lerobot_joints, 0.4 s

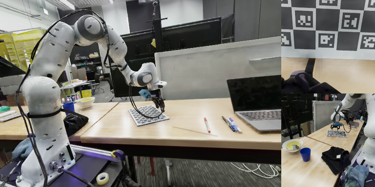R joints -24 31 -7 -114 3 156 19, 555 -346 -1, 13 -13 -98, 79 61 2, 86. Camera -380 -594 367, 90 37 -23, 35 -93 -12
{"j1.pos": -24.2, "j2.pos": 30.9, "j3.pos": -7.5, "j4.pos": -114.1, "j5.pos": 2.6, "j6.pos": 155.6, "j7.pos": 19.0, "grip.pos": 98}

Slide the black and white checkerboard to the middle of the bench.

{"j1.pos": -21.0, "j2.pos": 28.7, "j3.pos": -9.6, "j4.pos": -117.9, "j5.pos": 1.1, "j6.pos": 156.3, "j7.pos": 23.1, "grip.pos": 97}
